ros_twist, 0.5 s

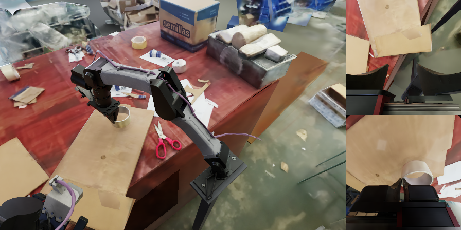R 411 -114 105, 19 8 -98, 29 -96 -2, 6. L 132 158 145, 43 -46 -77, -87 -45 -22, 86. Camera -132 6 697, 51 -42 -75, -63 -77 0

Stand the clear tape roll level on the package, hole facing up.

right_twist: {linear: {x: 0.000, y: 0.000, z: -0.025}, angular: {x: -0.01, y: 0.00, z: 0.00}}
right_gripper: {position: 0.000}
left_twist: {linear: {x: 0.000, y: 0.000, z: 0.000}, angular: {x: 0.00, y: 0.00, z: 0.00}}
left_gripper: {position: 0.087}
